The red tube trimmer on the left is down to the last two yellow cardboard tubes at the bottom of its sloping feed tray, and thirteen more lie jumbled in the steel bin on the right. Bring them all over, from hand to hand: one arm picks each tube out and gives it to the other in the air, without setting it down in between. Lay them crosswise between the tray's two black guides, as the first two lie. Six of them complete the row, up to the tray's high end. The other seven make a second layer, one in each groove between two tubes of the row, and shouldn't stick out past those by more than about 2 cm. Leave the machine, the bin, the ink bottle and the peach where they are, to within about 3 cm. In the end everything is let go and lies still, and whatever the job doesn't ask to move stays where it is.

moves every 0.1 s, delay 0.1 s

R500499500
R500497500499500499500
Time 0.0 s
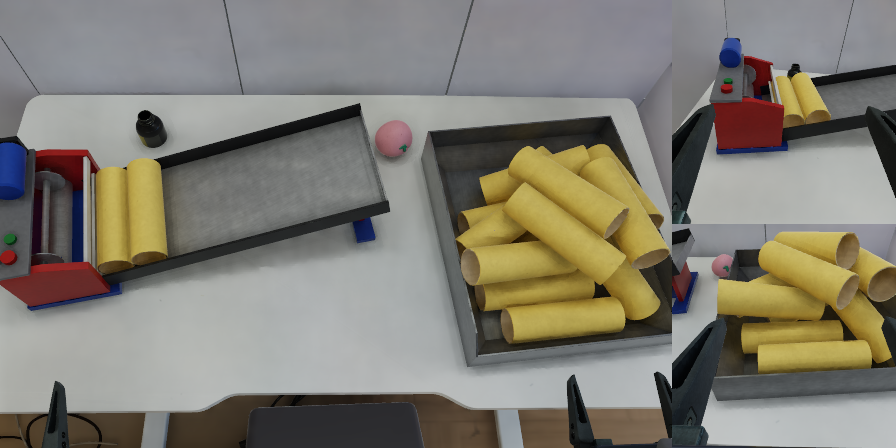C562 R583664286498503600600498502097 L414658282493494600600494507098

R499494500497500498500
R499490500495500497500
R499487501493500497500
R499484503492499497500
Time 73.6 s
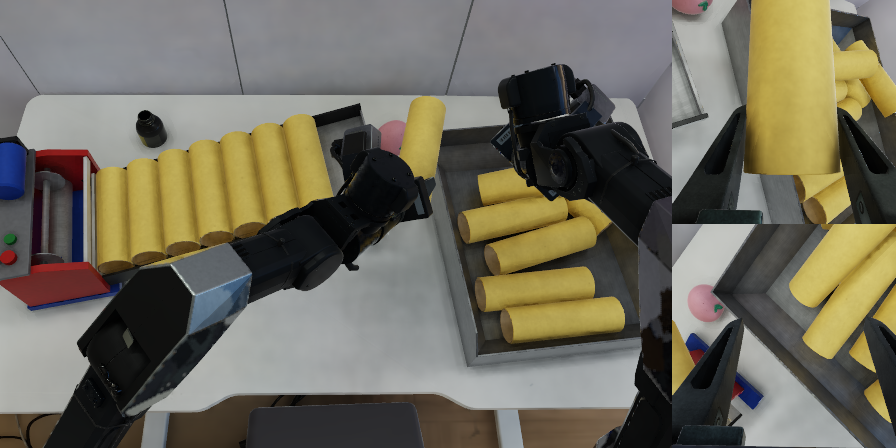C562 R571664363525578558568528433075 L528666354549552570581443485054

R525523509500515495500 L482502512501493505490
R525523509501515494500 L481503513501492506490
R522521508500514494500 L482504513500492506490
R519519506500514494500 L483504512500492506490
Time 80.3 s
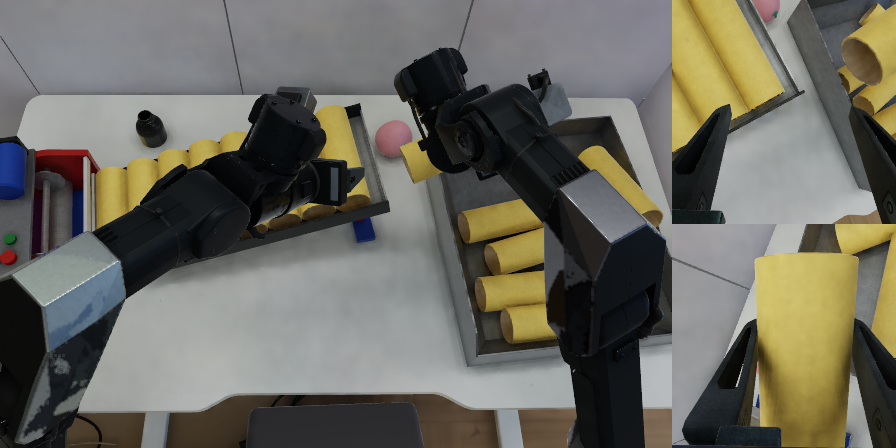C562 R556653367549562561540547421054 L501651349546565561589468467077

R453494491505487504490 L492480494499509499500
R456495491505487504490 L491480494499509499500
R462496491505488504490 L493481492499510500500
R466497492505488504490 L494482491500509500500
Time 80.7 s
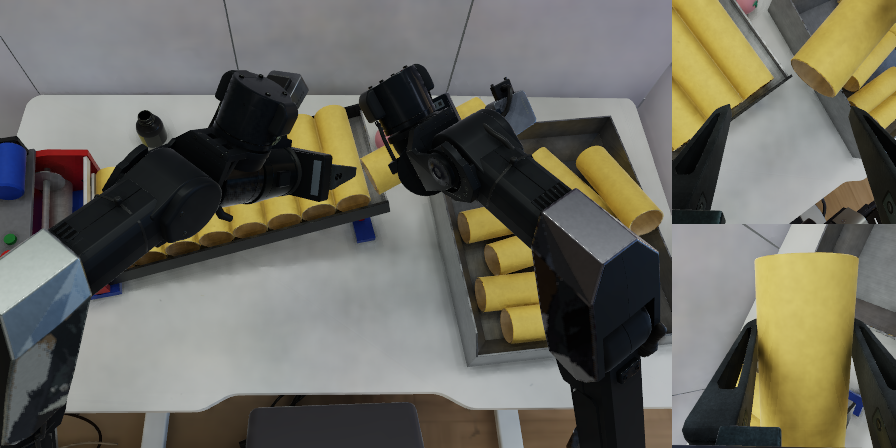C562 R542652365536560571548553430054 L498645346554566551583466456077

R471497493505488504490 L500491492500510499500
R474497493505488504490 L505499493499510499500
R482497493504492503490 L503503497499505500500
R484497493504492503490 L503505499499506500500
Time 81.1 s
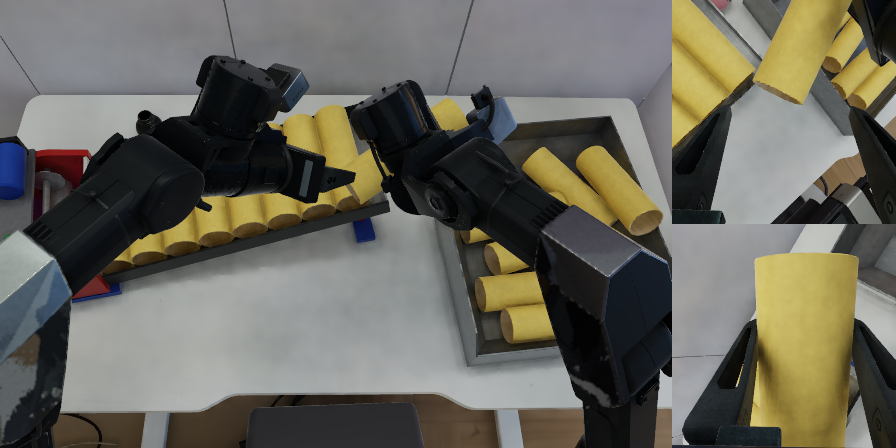C562 R534652364523557579554560441054 L499641343562565544576465445077

R482497494504490504490 L505508499498509501500
R482497493505489505490 L504510501498510501500
R483497493505488504490 L504508502498510500500
R484497493505488504490 L502507502498509500500
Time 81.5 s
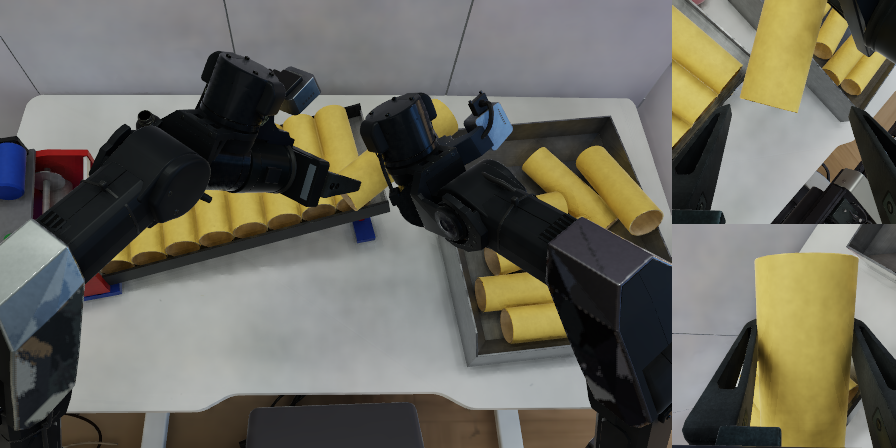C562 R530652364509553584558566452054 L501643342567567533567464436077

R486497493505489505490 L502506502499509500500
R488497494504492504490 L502507502499507500500
R490497495503495502490 L502507502499504500500
R491497496502497501490 L501505502
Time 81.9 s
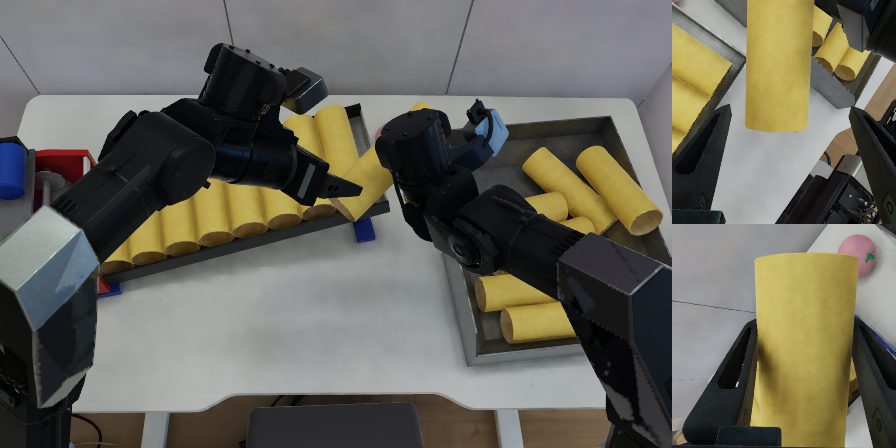C562 R527652363499550587559570460054 L503645342570567526561463430077

R493497496 L500502501
R493496496
R493496496
R493496496
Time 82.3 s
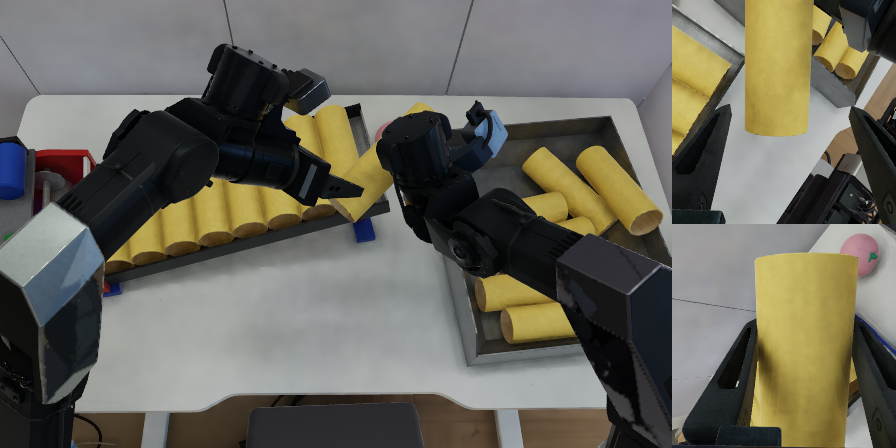C562 R527652363498549587559571461054 L503646342570567525560463430077

R493495496
R493496497
R495498498
R497500498
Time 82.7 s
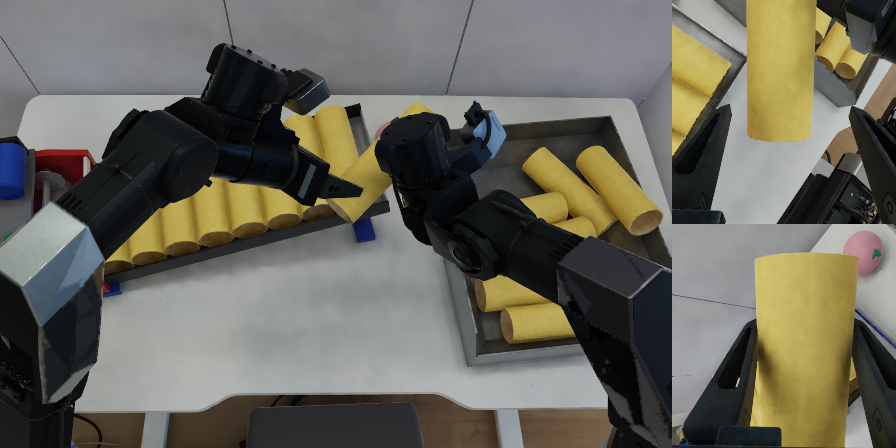C562 R526652362497549587559571462054 L503646342570567525560463429077

R498500499
hold
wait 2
L505506504
L510512507
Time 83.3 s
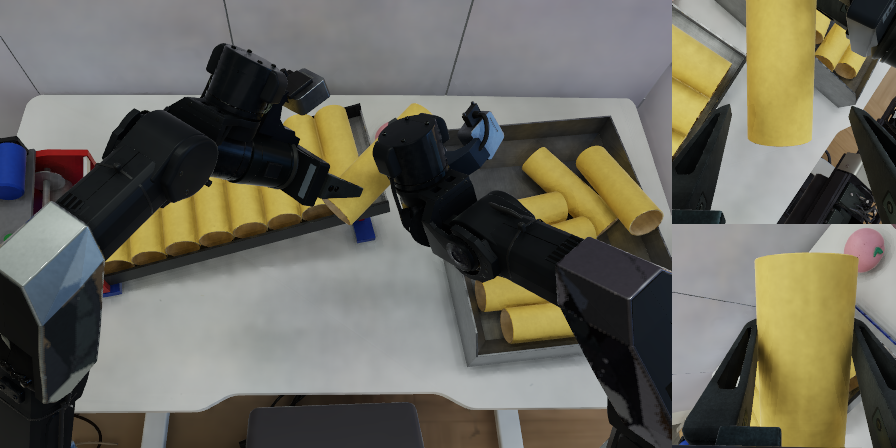C562 R525652362496549587559571463054 L503646343570567525560463429077

L514518507500501500500
L516520505
L515517502
L512517499
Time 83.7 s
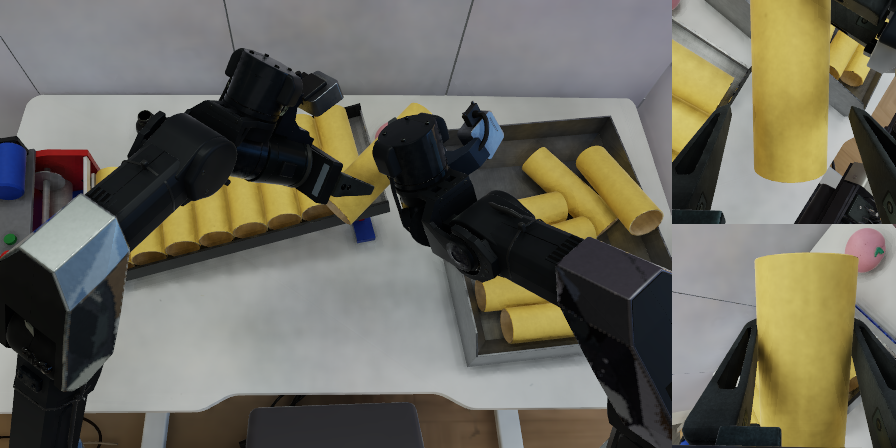C562 R525652362496549587559571463054 L508652346571566525559463428077

L509513498499500501492
L507510498499500501492
L505505498500500500468
L503503498500500500471
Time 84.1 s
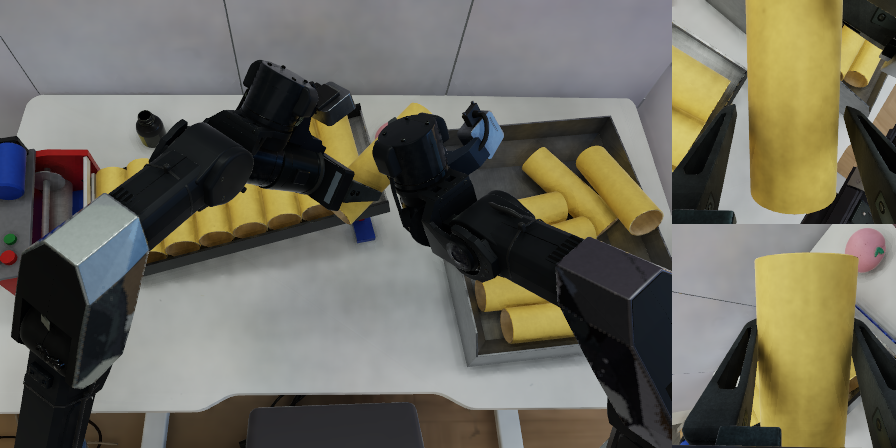C562 R525651362496549587559571463054 L510656346571566524559463428057

L502501498500500500485
L502501499500500500488
L501501499500500500488
L501500499500500500488
R500500500500500500523
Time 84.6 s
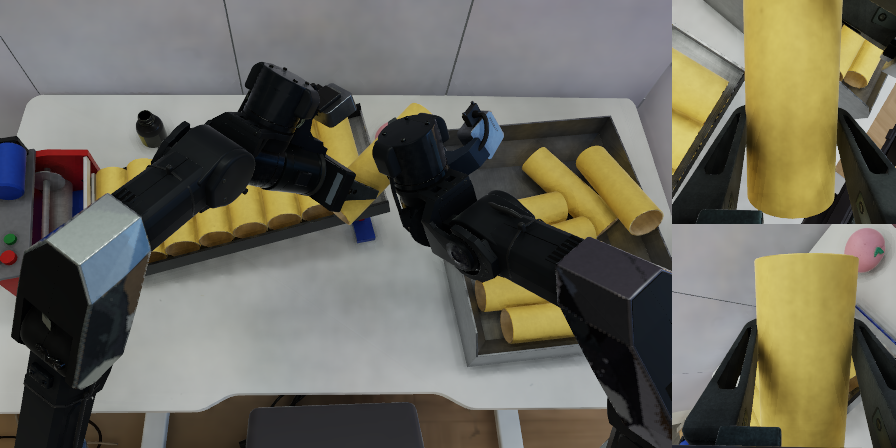C562 R525652362496549587560571463054 L510656346571566524559463428054

R501500500500500500523
R502495493500500500515
R504490486
R509484478500499500500
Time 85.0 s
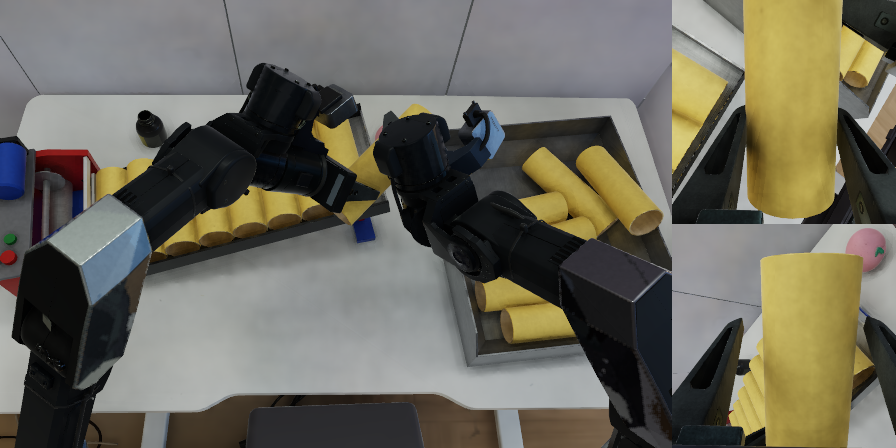C562 R525649360495548587559572463075 L510656346571567524559463428054

R514484475499499499500
R525493480498497495500 L489502501500498501490
R532501486497495493500 L478504502500496501490
R539510493496496491500 L467505503499493503490
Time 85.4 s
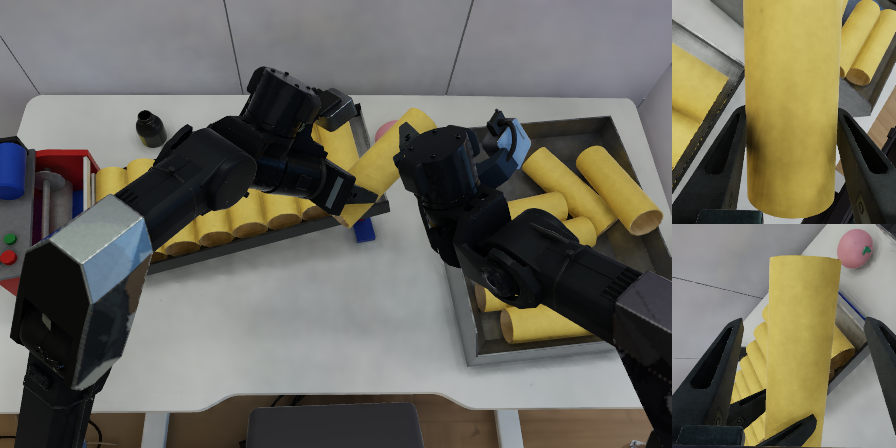C562 R530646352493550586565568466075 L509659345570568524560463429054

R546511500496497490500 L462500505500491503490
R546513502496497491500 L461501505500491503490
R546513502496497491500 L461503504500491503490
R545514502496497491500 L461504504500490503490
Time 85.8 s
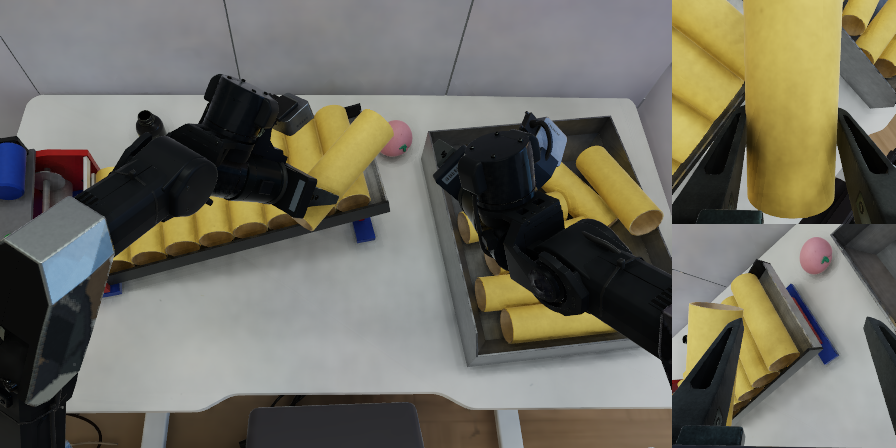C562 R543650351492555583577556470075 L495661346563571530569465437054

R545514503496498491500 L461504504500490504490
R546514503496498491500 L461504504500491504490
R545514503496497491500 L461504504500491503490
R545514502496497491500 L461504504500490503490
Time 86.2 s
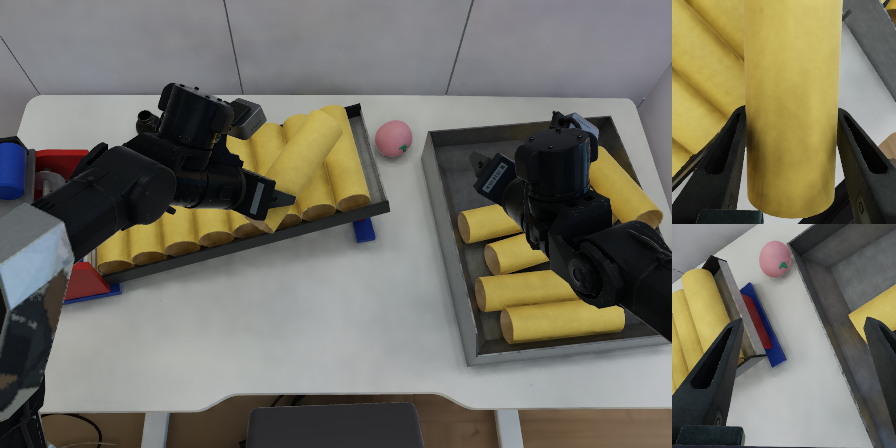C562 R557655352492561579587543476075 L481664347555575537579468447054

R545515502496498491500 L461504504500490504490
R546515501496498491500 L462503504500491504490
R545515501496497490500 L462503504500491503490
R545516501495497490500 L461504504500491504490
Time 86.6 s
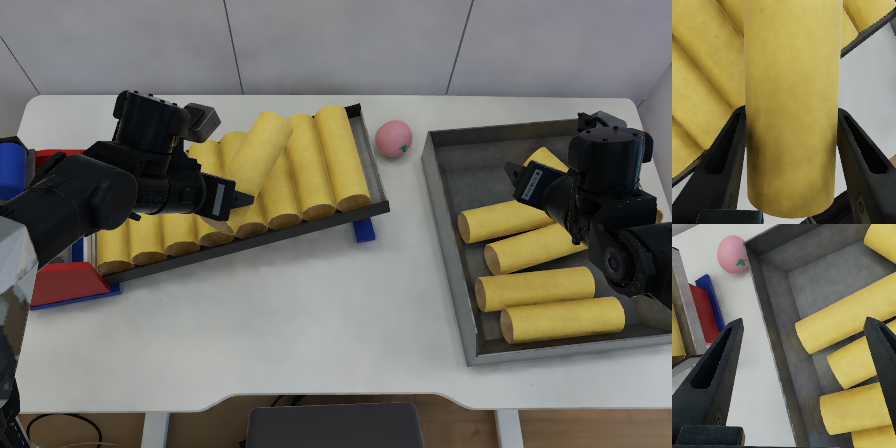C562 R570660353493565576594529484075 L466666348546578542586472458054

R544518501495498491500 L461504504500490504490
R545517501495498491500 L461504504500490504490
R544518500495497491500 L461504503500491504490
R544518499495497491500 L461504504501491504490
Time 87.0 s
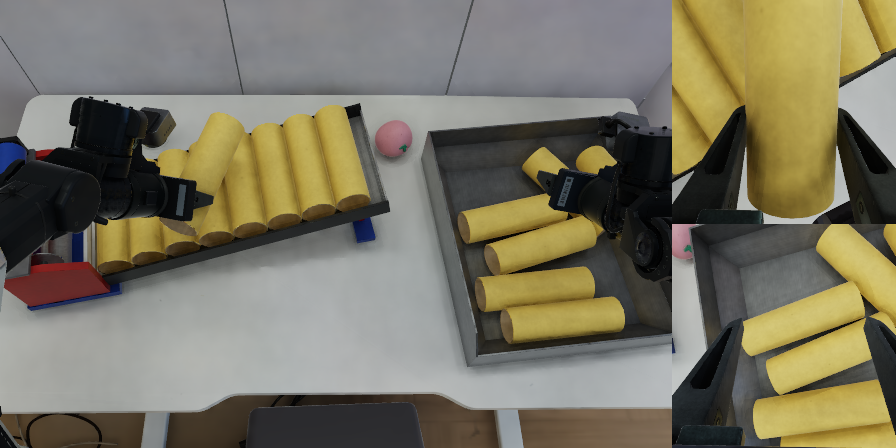C562 R586666354497569572599511493075 L450669349534582547593477472054

R544517499495497491500 L461504504500491504490
R543515499495498491500 L463504503500491504490
R541515499495498492500 L465504503500490504490
R536513499495497492500 L470504502500490504490
